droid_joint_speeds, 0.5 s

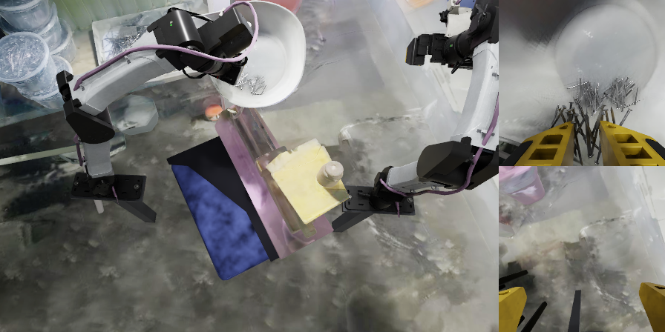R joints -13 78 97 -83 -6 -11, 279 -449 304, 45 -1 -89, -2 -100 0, 94. L joints -66 110 129 -83 -22 -35, 230 40 305, 52 -22 -82, -42 -91 -2, 20. Camera -262 -20 969, 34 1 -94, 5 -100 1

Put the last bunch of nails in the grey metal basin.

[0.00, 0.00, 0.00, 0.00, 0.00, 0.00, 0.00, 0.02, 0.18, 0.00, 0.13, 0.06, 0.04, 1.00]
